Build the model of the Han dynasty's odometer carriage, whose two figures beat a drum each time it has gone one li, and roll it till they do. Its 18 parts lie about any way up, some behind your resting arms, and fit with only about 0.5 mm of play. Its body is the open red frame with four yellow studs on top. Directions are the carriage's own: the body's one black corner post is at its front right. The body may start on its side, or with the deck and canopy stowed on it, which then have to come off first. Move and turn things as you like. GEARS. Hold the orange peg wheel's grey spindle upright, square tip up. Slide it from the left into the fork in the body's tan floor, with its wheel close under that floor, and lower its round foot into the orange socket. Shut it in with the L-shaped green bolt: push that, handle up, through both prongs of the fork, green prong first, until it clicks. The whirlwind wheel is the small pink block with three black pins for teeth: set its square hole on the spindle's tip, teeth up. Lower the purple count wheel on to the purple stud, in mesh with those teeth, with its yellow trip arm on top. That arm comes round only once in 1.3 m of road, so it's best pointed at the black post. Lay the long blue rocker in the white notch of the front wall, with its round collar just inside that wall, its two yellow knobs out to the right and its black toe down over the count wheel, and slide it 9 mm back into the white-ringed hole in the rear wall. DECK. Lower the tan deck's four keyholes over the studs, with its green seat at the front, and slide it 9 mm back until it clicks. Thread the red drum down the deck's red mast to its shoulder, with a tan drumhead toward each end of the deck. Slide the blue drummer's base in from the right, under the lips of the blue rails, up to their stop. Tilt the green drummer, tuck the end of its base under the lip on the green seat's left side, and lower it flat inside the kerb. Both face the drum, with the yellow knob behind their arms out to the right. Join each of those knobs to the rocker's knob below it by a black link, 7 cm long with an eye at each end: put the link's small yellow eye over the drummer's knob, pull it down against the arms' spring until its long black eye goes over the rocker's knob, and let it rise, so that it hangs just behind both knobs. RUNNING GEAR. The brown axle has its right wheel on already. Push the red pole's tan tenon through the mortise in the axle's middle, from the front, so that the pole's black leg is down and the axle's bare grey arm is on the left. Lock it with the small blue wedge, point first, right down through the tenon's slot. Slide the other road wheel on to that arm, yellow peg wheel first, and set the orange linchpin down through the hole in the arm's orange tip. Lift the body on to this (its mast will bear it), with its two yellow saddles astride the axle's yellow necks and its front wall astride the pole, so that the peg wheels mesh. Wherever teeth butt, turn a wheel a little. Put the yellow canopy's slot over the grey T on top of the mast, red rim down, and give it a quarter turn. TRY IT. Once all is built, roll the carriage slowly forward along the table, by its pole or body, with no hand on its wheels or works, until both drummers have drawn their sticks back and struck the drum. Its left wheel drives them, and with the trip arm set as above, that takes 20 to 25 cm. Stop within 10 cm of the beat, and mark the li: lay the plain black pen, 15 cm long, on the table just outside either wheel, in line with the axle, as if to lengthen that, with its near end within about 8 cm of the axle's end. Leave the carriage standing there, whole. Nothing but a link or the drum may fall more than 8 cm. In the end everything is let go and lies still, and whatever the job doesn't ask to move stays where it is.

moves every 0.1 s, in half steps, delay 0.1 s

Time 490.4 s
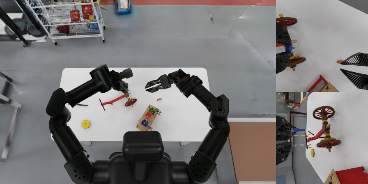C568 R506785370415549484518500402012e594724307 L475793374536593509528498404014e403713309

R540492482 L498514508497492512490
R542494479 L500516508497494512490
R551492467 L497524512496490515490
R570490466 L504532509494490519490
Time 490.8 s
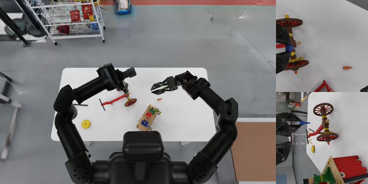C568 R516782365414549484519500402012e602721302 L475797375525596507534498406014e411713313

R540494478 L500520506497492512490
R540496476 L498524506497492512490
R550494464 L495530509496490515490
R564496464 L502536507495492517490
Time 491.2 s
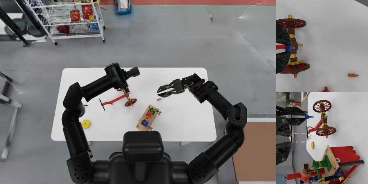C568 R526780360414549484519500402012e609719295 L475802377515599506540499409014e420714317

R538498476 L498524506497494512490
R529500477 L496522505497494510490
R529500473 L494522505497494510490
R534502476 L500524500496494507490
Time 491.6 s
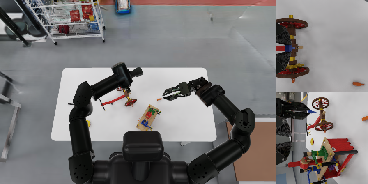C568 R535778354414549484518500402012e615717289 L475808378506600504545500411015e430715319

R524502480 L498518501498494506490
R520502483 L498514501498496506490
R514504487 L499510502e522492502
R507506490 L499510502499500504490e518492503
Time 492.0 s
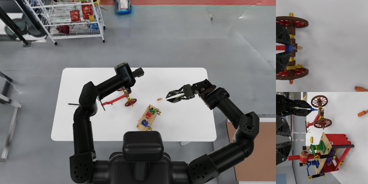C568 R538778351414549484518500402012e618717285 L475811378504600502547500412015e434717319

R502510486 L493508509
R500512485 L499512504499498504490
R500512485 L498514499
R500512485 L500514500
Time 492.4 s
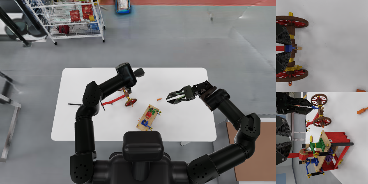C568 R538779349415549484518501402012e618717283 L475812378501600501548500412015e437716320

R501512490 L498510501
R502510494 L499506502
R503506497
R503506497
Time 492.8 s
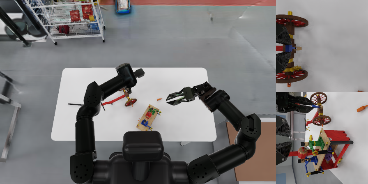C568 R538780348415549484519501402012e619717283 L475814379501600501548500412015e438717320

R502506499
R501504498
hold
hold
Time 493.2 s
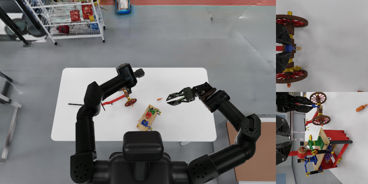C568 R538780347415550484518500402012e619717282 L475814379501600501548501412015e438717320

hold
L501500498501500502490
L501500498503500503490
L502502499
L502504499
L498506499
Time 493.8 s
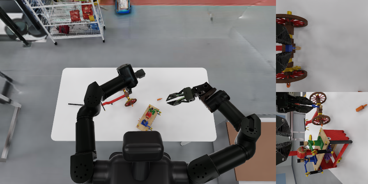C568 R538780347415550484518500402012e619717282 L475815378500600502548502412015e439718320

L500508500
L499508502
L499508502
L499504502
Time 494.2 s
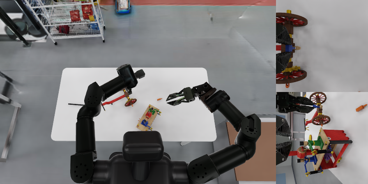C568 R538780347415550484518500402012e619717282 L475816378500600502548502412015e439718320

hold
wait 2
L499506502
L500510500
L498512499
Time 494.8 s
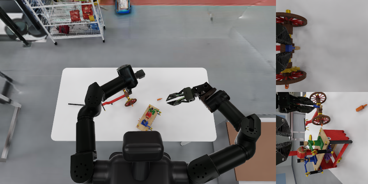C568 R538780347415550484518500402012e619717282 L475817378500600502548502412015e439719319

L498512499
L500512500
L500512500
L500510500
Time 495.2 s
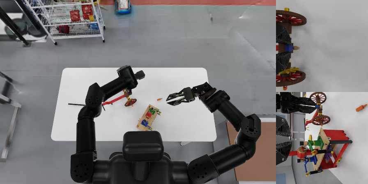C568 R538780347415550484518500402012e619717282 L475819378500600502548502412015e439721319

L498510499
L499508502
L499508502501500498490
L500506500
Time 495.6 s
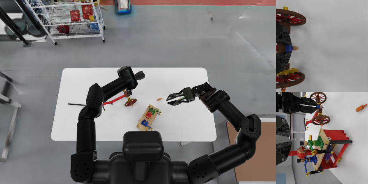C568 R538780347415550484518500402012e619717282 L475821378500600503548502412015e440721319

L499504498
L499502498
L497502497
L497502497
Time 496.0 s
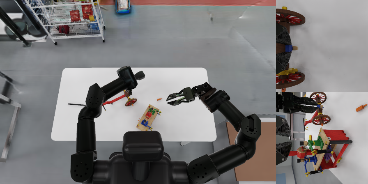C568 R538780347415550484518500402012e619717282 L475821379501600503548502412015e439722319

hold
hold
hold
hold
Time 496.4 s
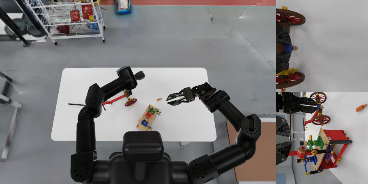C568 R538780347415550484518500402012e619717282 L475821378501600503548502412015e439722319

hold
hold
L500502500500500500514
L500502500500500500506
hold
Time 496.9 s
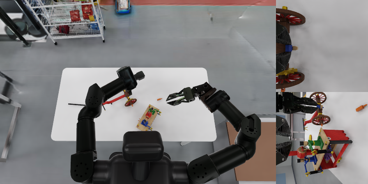C568 R538780347415550484518500402012e619717282 L475821378501600503548502412018e439722319

L501496504
L501496504
L501496504
L501488502
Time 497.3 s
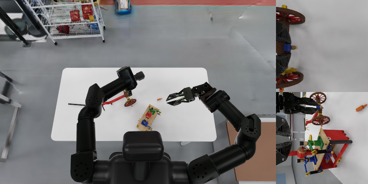C568 R538780347415550484518500402012e619717282 L475822378501600502548502412020e439722319

L499480502
L500470500
L501464498
L502454499
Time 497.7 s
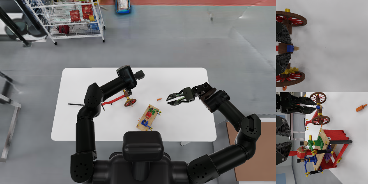C568 R538780347415550484518500402012e619717282 L474818378500600503548502412020e438719319

L502448499
L502466501
L504488501
hold
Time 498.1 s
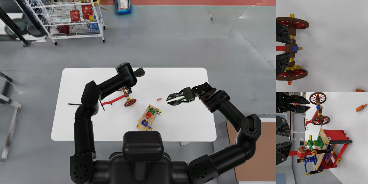C568 R538780347415550484518500402012e619717282 L475810378501600503548503412020e436715320

hold
R517494507501500496500
R534488512502500492500
R540498528505498483500
R534512541510496474500
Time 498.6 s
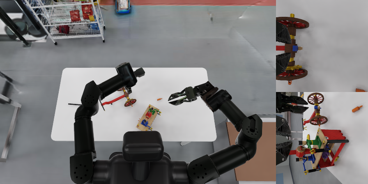C568 R543780348417554484519500402012e619716283 L475810378501600503548502412020e436715320

R518528547511492470507
R511540549509492467507
R501552546509492467506
R495554546509494467500
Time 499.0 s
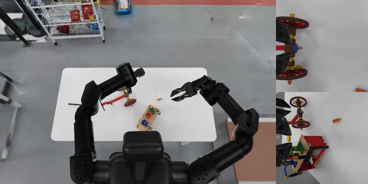C568 R547788357432572485524502403017e615714289 L475810378501600503548502412020e436715320

R494534529506496479500
R492534529506496481500
R496550536507496475500
R488540528506494481500
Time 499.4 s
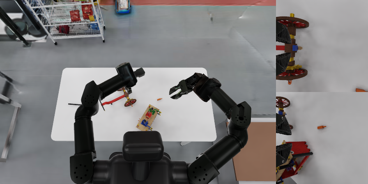C568 R547798364447583487527502404018e609714297 L475810378501600503548502412020e436715320

R488540528506496481500
R493554533507496475500
R486548525506494479500
R488542519505496483500
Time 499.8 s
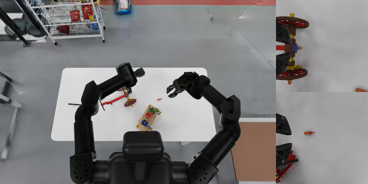C568 R544808371462592489531502405018e600715304 L475810378501600503548502412020e436715320

R493540517504498485500
R488536511504496487500
R493530510503498488500
R496520507502498492500
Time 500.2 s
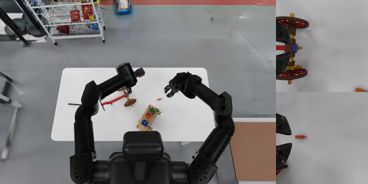C568 R543815373471595491533502406018e595716308 L475810378501600503548502412020e436715320

R497516503e491514504
R497516503e493516502
R493514502499500498500
R493510504
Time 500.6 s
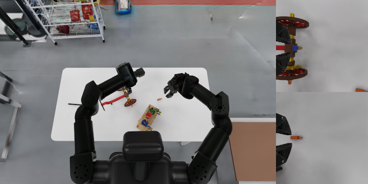C568 R543819374473596492533501406018e593718309 L475810378501600503548502412020e436715320

R493510502
R498514501501500498500
R495510503
R496506501
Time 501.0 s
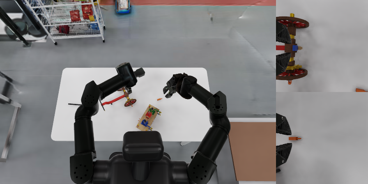C568 R542821374475596492534501406018e591720310 L475810378501600503548502412020e436715320

hold
hold
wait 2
R494516498
R490532497
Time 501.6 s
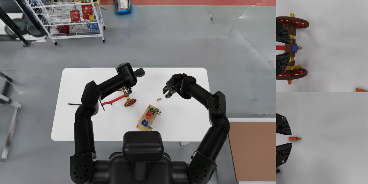C568 R541822374475596492534501406018e590720310 L475810378501600503548502412020e436715320

R490542493
R489538495
R491532495
R494518498
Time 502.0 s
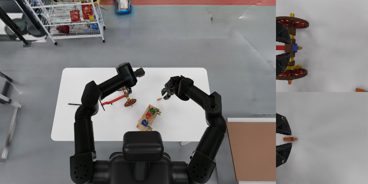C568 R539829374475596492533501406018e588724311 L475810378501600503548502412020e436715320

R496514499
R496514499
R495516496
R494514498
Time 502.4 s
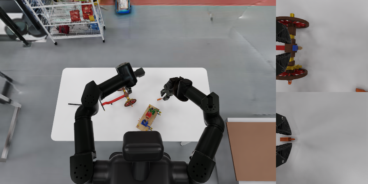C568 R539832373475596492533501406018e586726311 L475810378501600503548502412020e436715320

R496512499
R496512499
R496512499
R494510498
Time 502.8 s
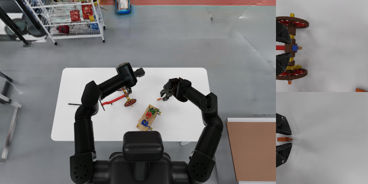C568 R538835373475597492533501406018e585728311 L475810378501600503548502412020e436715320

R496506499501498498482
R500502500501500498482
R500498500500500500488
R501498498
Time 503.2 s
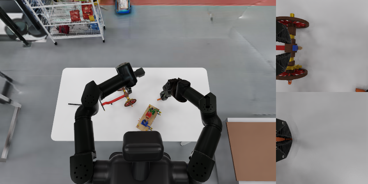C568 R538836373476597492534501406003e584728311 L475810378501600503548502412020e436715320

hold
hold
hold
hold
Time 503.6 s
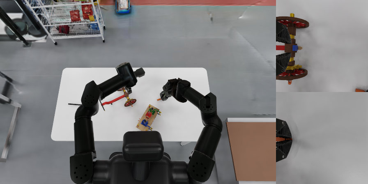C568 R538836373476597492534501406003e584728311 L475810378501600503548502412020e436715320

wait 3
R499500502500500500517
R499500502500500500517
R500500500500500500514
R498500499500500500506
hold
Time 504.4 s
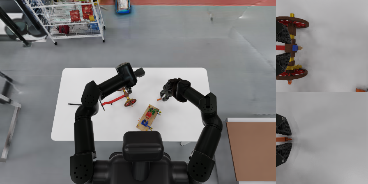C568 R538836373476597492534501406018e584728311 L475810378501600503548502412020e436715320

hold
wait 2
R502492501
R504482501
R508474502
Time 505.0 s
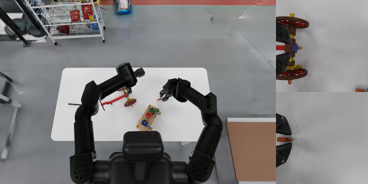C568 R538835373476597492534501406018e585727311 L475810378501600503548502412020e436715320

R510470503
R510464503
R510460503
R512454503
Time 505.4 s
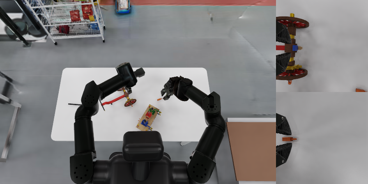C568 R539829373476597492534501406018e588724311 L475810378501600503548502412020e436715320

R513448504
R509466505
R503486503
hold
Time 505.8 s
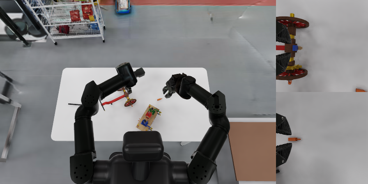C568 R541821374476597492534501406018e591719310 L475810378501600503548502412020e436715320

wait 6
R494488498 L497484495502502499500
R490476497 L496466491
R482492497 L488452478509504492500
R481516494 L482448462516506488500
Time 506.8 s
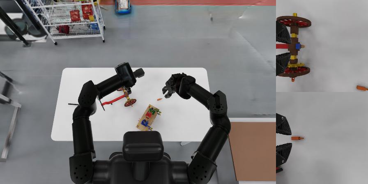C568 R540819374476597492533501406018e591719310 L474805375503600506546504412020e429714319

R483522493 L483466466511504491500
R491512493 L491476458510508488500e422492474
R498504499 L482480447515508485500e401492461
L468478453514506487500
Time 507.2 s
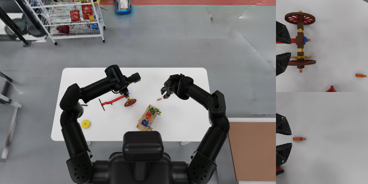C568 R538821373476597492534501406018e590719310 L471800368510599513544507411020e413714314

L478484446514508487500
L479490442515508485500
L479494444512506487500
L490496468509504492500e456486464
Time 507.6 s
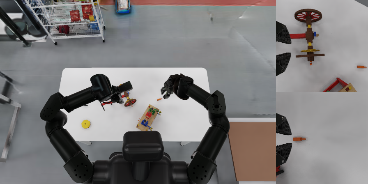C568 R538821373476597492534501406018e590719310 L465798357519596522541512410020e395715304

L495500476508504494500e463484469
L485502479510504495500
L484506475508504494500
L491506474506504493500
